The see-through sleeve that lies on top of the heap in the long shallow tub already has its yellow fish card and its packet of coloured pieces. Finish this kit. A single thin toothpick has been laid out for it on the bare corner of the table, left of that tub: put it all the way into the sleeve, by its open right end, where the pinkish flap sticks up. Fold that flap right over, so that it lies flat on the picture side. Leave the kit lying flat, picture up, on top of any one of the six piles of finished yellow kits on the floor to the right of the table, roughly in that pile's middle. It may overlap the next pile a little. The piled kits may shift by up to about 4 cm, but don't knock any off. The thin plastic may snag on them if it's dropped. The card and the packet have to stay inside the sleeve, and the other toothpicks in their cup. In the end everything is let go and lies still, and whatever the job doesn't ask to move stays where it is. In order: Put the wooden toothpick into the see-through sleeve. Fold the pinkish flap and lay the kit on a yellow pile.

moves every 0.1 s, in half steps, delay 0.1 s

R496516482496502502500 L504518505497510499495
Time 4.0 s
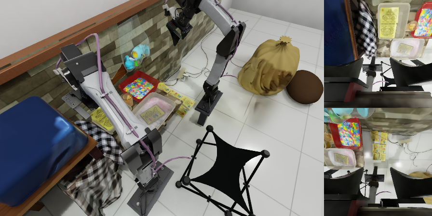C552 R525617466459587526557502582087 L440617343463589527558499582087

R490530465492504502500 L508536507492520497495
R482550433486508507491 L515562513487536495489
R478556413484512512491 L522574518485548496491
R480562399478516515488 L527584520485558496487
R480564399476518514493 L529582519485562496491
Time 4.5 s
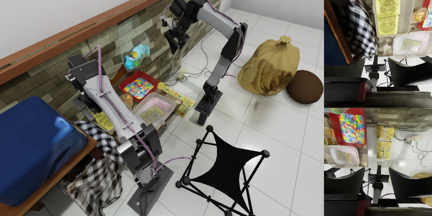C552 R521630454458589518557510582076 L442633346472593523571504570071

R476568398473520513490 L528580518485564496487
R474570399472522511494 L528578518485566496491
R476568398472522511490 L527582520484566494486
R477568400472524511493 L526588523483566493491
R477568400472524511490 L525596524480564492487
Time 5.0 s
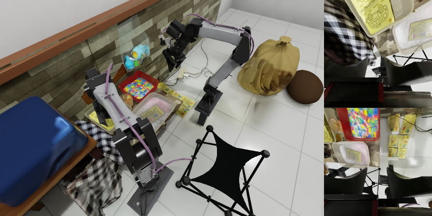C552 R516647433454589506560526576060 L447651349485597520593507537050

R478568402472524511494 L524598522480564492491
R478570404471526509490 L524596522480564492486
R477570405471526509493 L524594522482564491491
R480562416473524508492 L521586521482560491489
R485554427476524505495 L519576517485554492494
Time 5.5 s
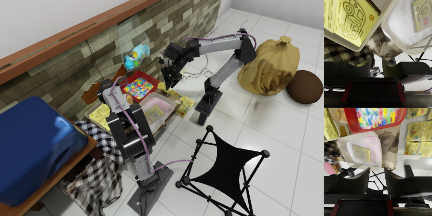C552 R511663412449586495563541566046 L451671353497600509600503500032

R488538446480522505495 L516558515490544494493
R487530460484518503500 L512544512493536495500
R491520476489516501500 L510528511496526495500
R495516485493512499500 L509522509498518496500
R497508493496510502500 L508514507501512497500
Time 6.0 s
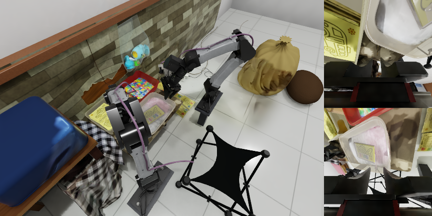C552 R509669403447584491566548558041 L453680355500600503598500481025

R496504497498506501500 L506508504501508497500
L506506504501506497500
L506506504501506497500
L506506504501506497500
L506506504501506497500
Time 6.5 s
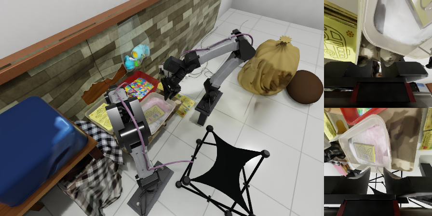C552 R509670403447584491567548556041 L453680355500600503598500478025

L504504505
L504502503
hold
hold
hold
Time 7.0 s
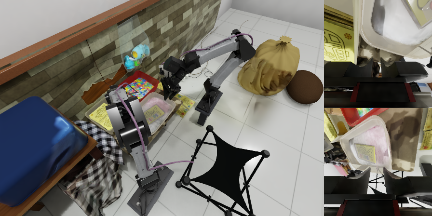C552 R508670403446584492568549555041 L454681356502600503597499476025

hold
R495516498 L501518506
R488528499 L503532512500502500500
R493528499 L505530506
R496526495 L505526497
R492522493 L501520497
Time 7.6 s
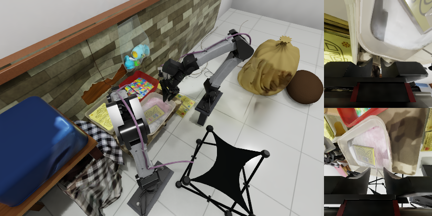C552 R506674402446584492567549555041 L454685357502600504597499475025

R492520493 L501518497
R495520494 L502516495
R493516495 L501514497
R493514495 L501512497
R496510497 L501510497
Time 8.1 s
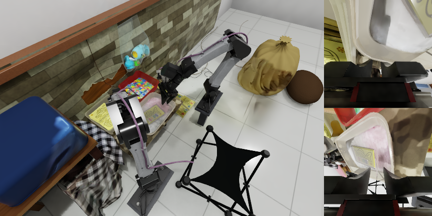C552 R504678401446584492567549556041 L454689357502600504597500475025

R496510495 L501510497
R493510495 L501514497
R495512494 L501514497
R499508498 L500514496
L502512495
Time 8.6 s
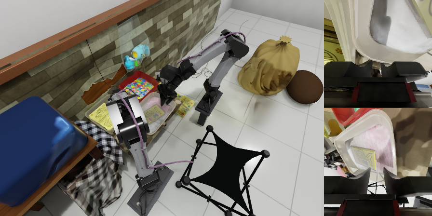C552 R503680399446584492567549556041 L454689358501600505597500474025

L502512495
L502510495
L500510496
L500510496
L500508496
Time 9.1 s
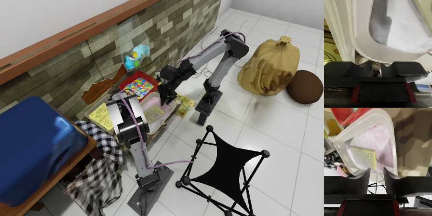C552 R503680400446584492568549555041 L454690357502600505597500474024

L500508496
L500506496
L500506496
L500506496
L500506496
L500506496
L500506496
L500506496
L500506496
R504498505500502500487 L500506496497500499492
R509498509500504500487 L500506496497498499491
R508496507500502500479 L498506496497498499488
R507492505501502502485 L496506497498500501492
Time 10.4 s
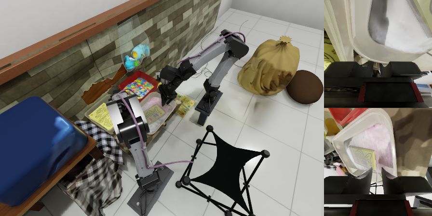C552 R504681400447585492568548555023 L455690357502600505597499475015

R503488505500502504485 L496506497498500501493
R503488505499502503494 L496504497
R502488504 L496506497
R502488504 L495504498
R499488503500500504494 L495506498498500501493
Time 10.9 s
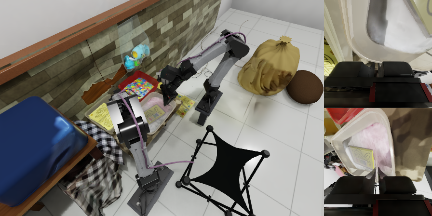C552 R505680400447585493568548555006 L455690357503600504597498474007

R498490501499500503493 L495506498499500503493
R498496501 L491506500
L488506499
L488506499
L488506499
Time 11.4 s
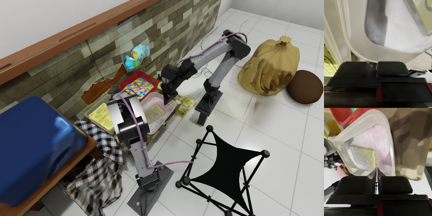C552 R505679401446584493568549555002 L456690357504600504597497474001

R496486495495500507499 L490476503504500503500
R493476495489500514499 L493446503505500502500
R491468491486498518499 L493422508510500502500
R494464487483498519499 L494396525525500501500
R497466484480498518499 L493376550545500501500
R497470484479498517499 L495378551547500500500
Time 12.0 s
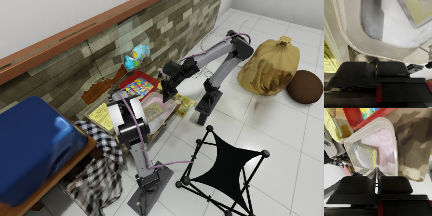C552 R503673401437577489563559551002 L457683357506600506597496475000

R496466482478496519499 L511384555546506494500
R496462482475496523499 L526390559546512489500
R495456480474496525499 L538394566546520485500
R496452478472496525499 L547396571547528482500
R496454478472494525499 L553402574547534482500
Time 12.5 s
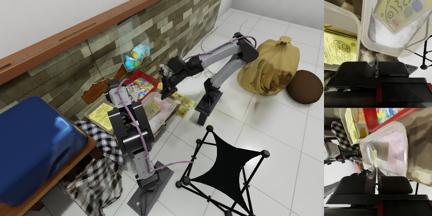C552 R500664399424562480551575542002 L461671366515595526595494469000

R498456477471494523499 L563406576547538482500
R502474481478494515499 L547416557539528488500
R504472480478494515499 L546416560539528488500
R499466480477496517499 L549414565542530486500
R500472482480496514499 L539418559537524489500
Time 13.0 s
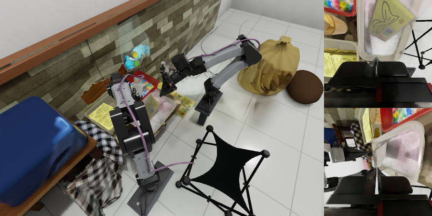C552 R498655398416546473537587532002 L471664376531587537587490451000

R505488487487496504499 L544420559536526487500
R506500490491496500499 L551422564537530485500
R506502490496496500499 L541432554532526489500
R505502493496496500499 L543432553532526487500
R505502493 L540430552532524487500
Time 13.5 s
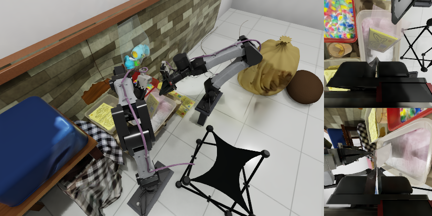C552 R498654397415543470536589528002 L478659384544579543578490439000

R504500494 L541428554534526488500
R502500495 L532436538529520491500
L529438533525518492500
L526438532525516492500
L525438534524516495500
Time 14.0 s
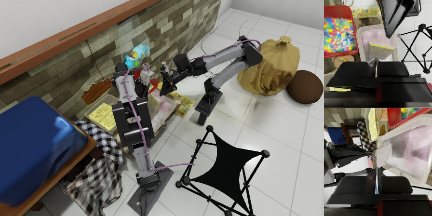C552 R498654396415542469535590527002 L484655390554571545571491430000

L521440530524514495500
L520442528522512496500
L518444524522512494500
L518444524520512495500
L518442524522512496500
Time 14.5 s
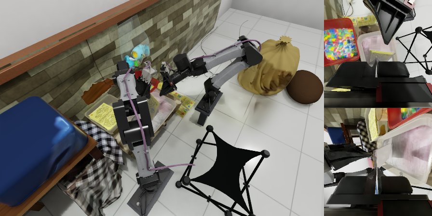C552 R498654396415542469535590527002 L487653393559567546567492426001

L515444522521510497500
L510446517517508499500
L507448514515506499500
L506452513515504499500
L507452510513504500500
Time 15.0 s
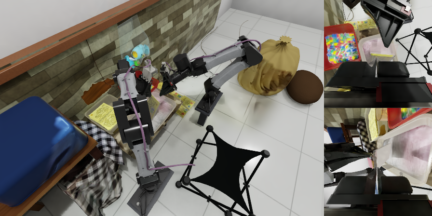C552 R498654396415542469535590527002 L488652395561565546565493424001

L507454510513504500500
L506458508513504500500
L504470500509502500500
L503478496
L501480497
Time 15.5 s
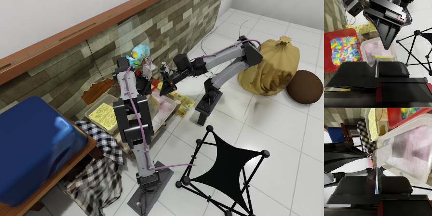C552 R498654396415542469535590527002 L488649397562562548564496423001

L501482497
L500490500
L500496500
hold
hold
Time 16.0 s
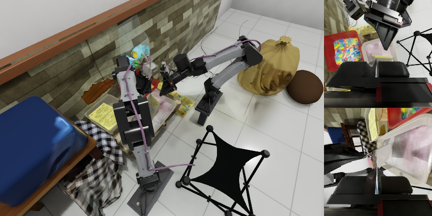C552 R498654396415542469535590527002 L488646397561562549564499423001

L524478508501506502500
L549456519504512503500
L558462534504510505500
L552494539
L525526528489496501500
L504544522487492500500
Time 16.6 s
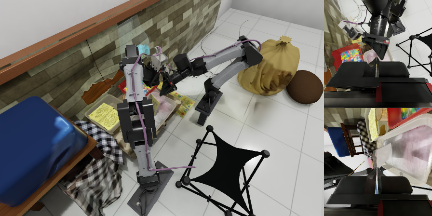C552 R498654396415542469535590527002 L501636400565559547555505417001

L493546519487490502500
L488548512487490502500
L485554505487492502500
L482562500487492500500
L480568494485494501500
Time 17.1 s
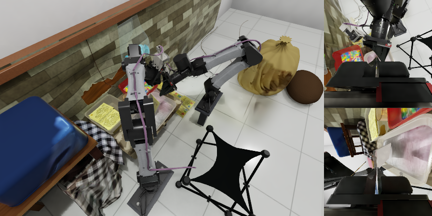C552 R498654396415542469535590527002 L500637402565559549557506418001

L480568492485494501500
L479560492487494502500
L479554492489494501500
L476550492489494501500
L473546491492496502500
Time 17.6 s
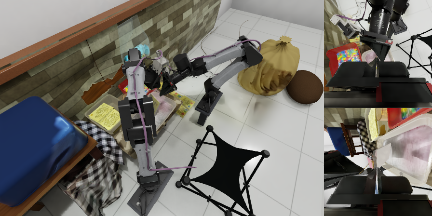C552 R498654396415542469535590527002 L500642401564560547557503418001

L476542492492496502500
L480542492494496501500
L482544491494498501500
L484540490491498500500
L485532492493498499500
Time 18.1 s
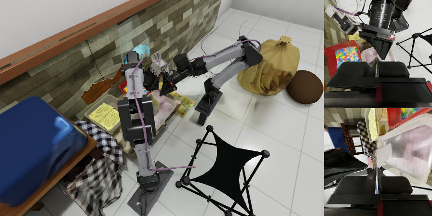C552 R498654396415542469535590527002 L498645401564561547558503418001

L488530493493498499500
L489530492493496499500
L489530492493496499500
L489530492493496499500
L491522495495498498500
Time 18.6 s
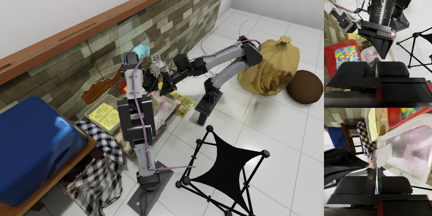C552 R498654396415542469535590527002 L497647400564561547558502419001

L495514498
L497510499
L500508500
L500506500
L501504502
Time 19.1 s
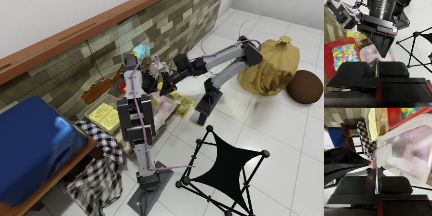C552 R498654396415542469535590527002 L496648399564561547558501419001

L500504500
L500504500
L500504500
L500504500
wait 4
L494510496503500496500
L488518493505500491500
L482522486507500488500
L485514483511500486500
R500494500 L495500485508502489500
R497492499 L505484487506504495500
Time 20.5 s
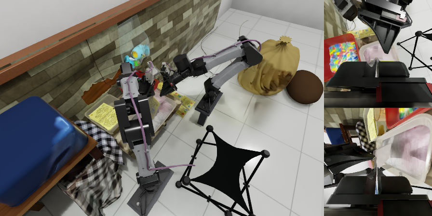C552 R499655396415544469536589527002 L492655398567555549560499420001

R497492499 L508476494508504498500
R499492498 L508476494506502499500
R498492496 L499472489506502499520
R499492498 L491464482504502500520
R499494498 L469450468504502500514
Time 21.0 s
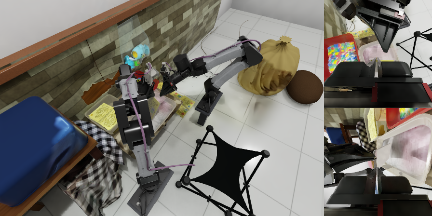C552 R498655396415543469536590527002 L492654397568554549559498419012

R500496500 L446438461507500501500
R513484514 L419434456512498506500
R526472527500500500499 L406436456516500510500
R548448546501496502499 L420436467523506511525
R562430550500490504499 L434440478526508512525
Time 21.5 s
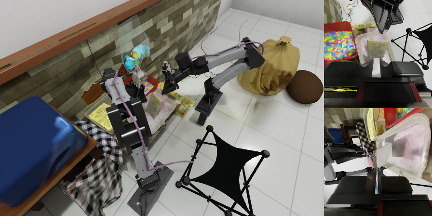C552 R503652401416545470539589524002 L478648383569555547562490422030

R568424554502484508499 L456456492523508511540
R567428552503478510499 L471468500520508508540
R559448567503476510499 L485476505513506505531
R551462580504474513499 L491480509509504505511
R537478600506472517499 L494484510506502504500
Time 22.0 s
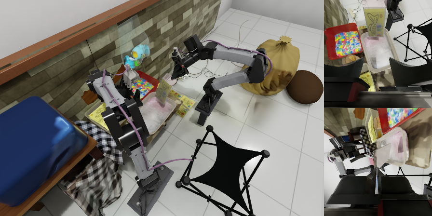C552 R516641419417548471545588518002 L472643381569553550559499419086

R527488613510472522499 L494488510
R519492628518474529499 L495488509
R518498635524476531499 L495488509
R515506634527480529499 L496490506
R513520634528484526499 L497496504
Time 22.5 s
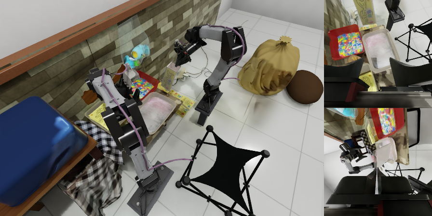C552 R522641446419546462543589515002 L472642382568553550559501419086

R509542611524484522499
R505562589518486518499
R496592553511484515499
R492612530508484512499
R486630509505486511499
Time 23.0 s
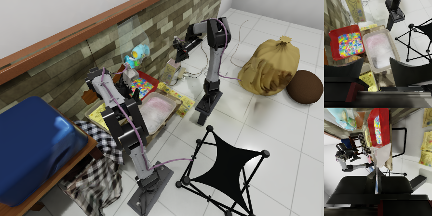C552 R523655465419544461534589529002 L471642382568553550559501419086

R485644487499486507499
R484650472491484504499
R484650466488484503499
R484652466488484503499
R485650463490486503499
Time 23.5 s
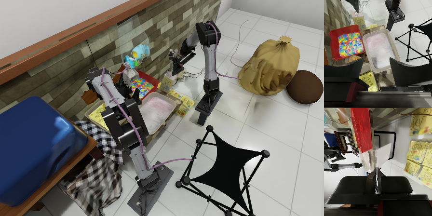C552 R519686466422543456529589536002 L471642382568553550559501419086

R487634464490486503499
R491616462488488503499
R493590468490490503499
R491568480495492504499
R493542486496494506499
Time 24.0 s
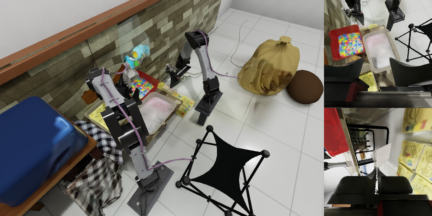C552 R517709463425542449526589536002 L471642382568553550559501419086

R496528487495496504499
R498518486495498504499
R498512486495498503499
R499510483493498503499
R500508482493498503499
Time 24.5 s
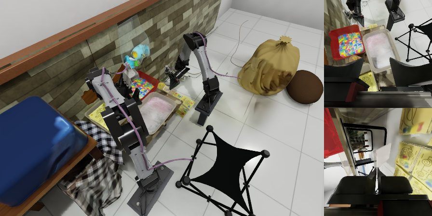C552 R516712463425543449525589538002 L471642382568553550559501419086

R499510480493498503499
R500508482493500503499
R501506484492500502499
R500500487
R500500491
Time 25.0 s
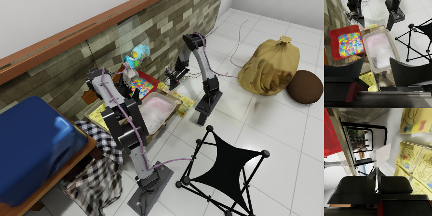C552 R516713462425541448524590537002 L471642382568553550559501419086

R501500493
R502500495
R502502495
R502500495
R503500496
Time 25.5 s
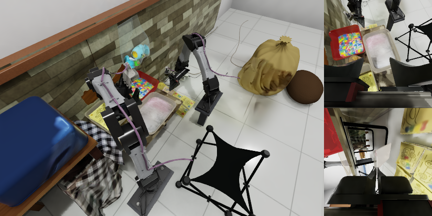C552 R516713461425540448523590536002 L471642382568553550559501419086

hold
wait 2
R507522501504500503499
R512546503504500505499
R520558508507498505499
R521558521512500506499
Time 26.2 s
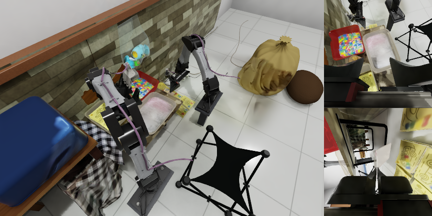C552 R517719458426539445523591533002 L471642382568553550559501419086

R520540546522502500499
R521524554526502494499
R521516550531502485499
R521510548534502479499
R520502542536502474499
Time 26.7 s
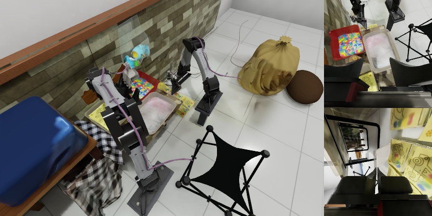C552 R521725463425545452524587543002 L471642382568553550559501419086

R521500539536502469499
R519498535533506467499
R516496532533508467499
R511494528533508467499
R508494527533508467499
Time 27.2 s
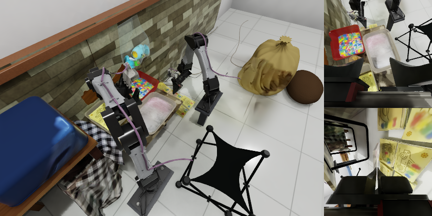C552 R523727466433565465537571561002 L471642382568553550559501419086

R508494527533510467499
R508496527533510467499
R508494527534512468499
R508494530535512470499
R506492531536512469499
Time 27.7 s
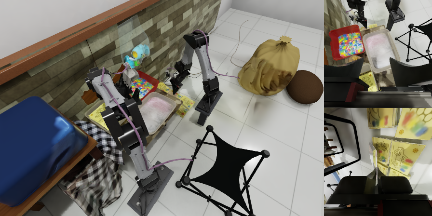C552 R524728466445581479547551572002 L471642382568553550559501419086

R504490531536514469499
R504490531539514470499
R505490533539516470499
R505488533539516470499
R506488535540516472499
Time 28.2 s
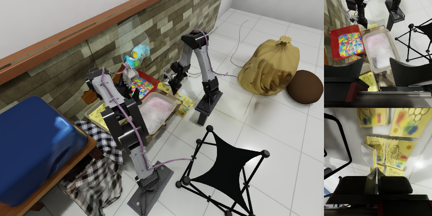C552 R524730465460591495555528579002 L471642382568553550559501419086

R505486538541516474499
R504486540543516475499
R504486540543518475499
R504486540542518478499
R507496548534516484499
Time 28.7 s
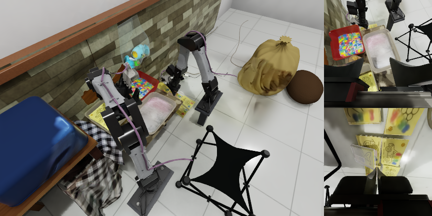C552 R525732465474596513558505582002 L471642382568553550559501419086

R510506553524516491499
R512510548517514494499
R513516540513512496499
R506512546513510498499
R504510545513510498499
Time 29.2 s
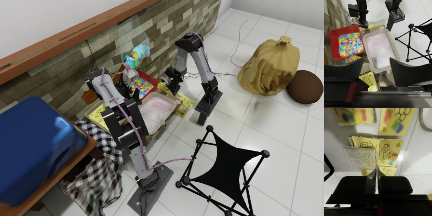C552 R526735468477595519560498580002 L471642382568553550559501419086

R502506541513508498499
R500504542513506498499
R501504544513506498499
R502506546513506498499
R501506544513506498499
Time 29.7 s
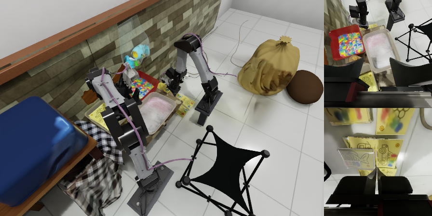C552 R527738469478596520561498579002 L471642382568553550559501419086

R498500543511506499499
R497496539511506499499
R496492537512506501499
R498494534511504499499
R498494534511504499499
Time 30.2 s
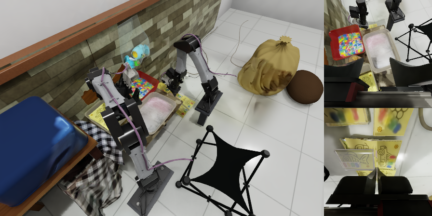C552 R527739470478595520561497579002 L471642382568553550559501419086

R498494534511506499499
R498494528511504499499
R501496520508504498499
R503498510
R501498506
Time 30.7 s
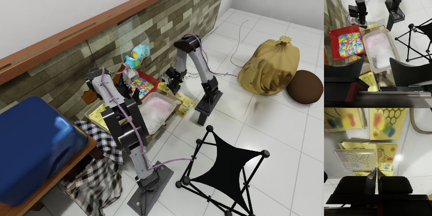C552 R527738474479595525562494578002 L471642382568553550559501419086

hold
hold
hold
hold
R498498501500500500523
R497498499498500501523
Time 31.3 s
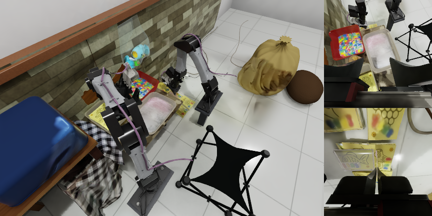C552 R527738475479595525562493578007 L471642382568553550559501419086

R497498499498500501517
R499500498
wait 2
R493500486
R484500476
R478500468497500504500
